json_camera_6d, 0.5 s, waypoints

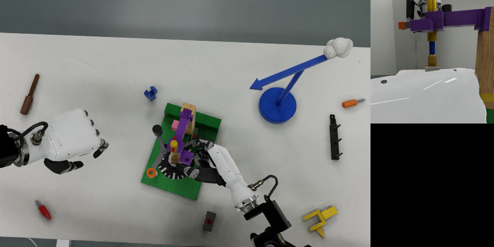R -14 76 831, -98 -17 -7, 14 -95 29, 22, tips -42 131 183, -42 174 195, -48 131 147, -67 136 137, -87 143 129. L -186 71 736, 11 49 86, 83 -53 19, 23, tips 18 112 196, 17 171 199, 28 130 154, 49 134 148, 71 139 144. Camera 956, 0 -30 -96
{"right": {"position": [-0.014, 0.076, 0.831], "rotation": [0.119, -0.270, -0.955, 0.143, -0.948, 0.286], "gripper": 0.022, "thumb": [-0.042, 0.131, 0.183], "index": [-0.042, 0.174, 0.195], "middle": [-0.048, 0.131, 0.147], "ring": [-0.067, 0.136, 0.137], "little": [-0.087, 0.143, 0.129]}, "left": {"position": [-0.186, 0.071, 0.736], "rotation": [-0.551, -0.690, 0.469, 0.827, -0.528, 0.195], "gripper": 0.023, "thumb": [0.018, 0.112, 0.196], "index": [0.017, 0.171, 0.199], "middle": [0.028, 0.130, 0.154], "ring": [0.049, 0.134, 0.148], "little": [0.071, 0.139, 0.144]}}

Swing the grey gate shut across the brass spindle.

{"right": {"position": [-0.014, 0.076, 0.831], "rotation": [0.119, -0.271, -0.955, 0.143, -0.947, 0.286], "gripper": 0.000, "thumb": [-0.042, 0.131, 0.183], "index": [-0.042, 0.174, 0.195], "middle": [-0.048, 0.131, 0.147], "ring": [-0.067, 0.136, 0.137], "little": [-0.087, 0.143, 0.129]}, "left": {"position": [-0.128, 0.032, 0.712], "rotation": [-0.694, -0.157, 0.703, 0.550, -0.745, 0.377], "gripper": 0.020, "thumb": [0.018, 0.113, 0.196], "index": [0.017, 0.171, 0.199], "middle": [0.028, 0.130, 0.154], "ring": [0.049, 0.134, 0.148], "little": [0.071, 0.139, 0.144]}}
